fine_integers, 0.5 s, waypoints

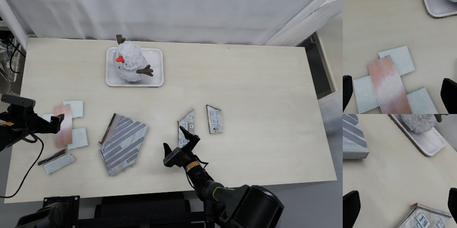R 262 -114 100, 80 37 -48, 60 -60 53, 91. L 326 326 193, 56 -13 -82, -23 -97 0, 96. Camera 154 -1 871, 25 -13 -96, -1 -99 13
26227,-11396,10024,22369,13433,15472,9140,32576,32619,19277,29124,-3448,9183,9580

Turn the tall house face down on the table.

28460,-16693,10123,28310,1581,13193,9376,32577,32617,19278,29119,-3468,9188,9667
